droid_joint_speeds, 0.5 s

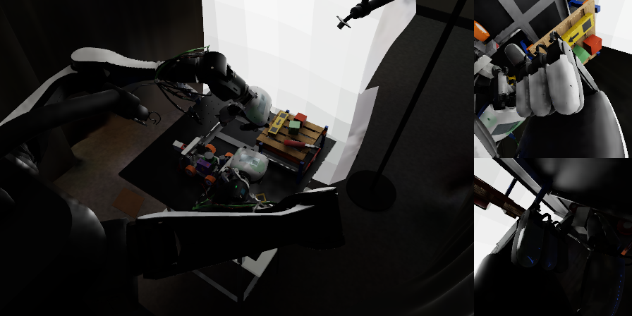R joints -50 -65 39 48 72 -100, 389 -90 46, 24 69 -68, -95 3 -31, 17, tips 37 92 69, 37 50 73, 23 74 6, 39 72 -7, 54 70 -19. L joints -3 -100 84 15 54 74, 469 -26 150, -38 23 -90, 56 -71 -42, 41, tips 35 -107 75, 36 -41 78, 19 -74 13, 34 -73 -1, 49 -73 -14. Camera -164 -429 899, 55 34 -77, 53 -85 0

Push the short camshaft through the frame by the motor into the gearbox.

[-0.21, -0.18, 0.10, -0.31, 0.41, 0.02, 1.00, 0.000, 0.000, 0.000, 0.000, 0.000, 0.000, 0.000, 0.000, 0.000, 0.000, 0.000, 0.000, 0.000, 0.000, 0.000, 0.00, 0.00, 0.00, 0.00, 0.00, 0.00, 0.50, 0.000, 0.000, 0.000, 0.000, 0.000, 0.000, 0.000, 0.000, 0.000, 0.000, 0.000, 0.000, 0.000, 0.000, 0.000]
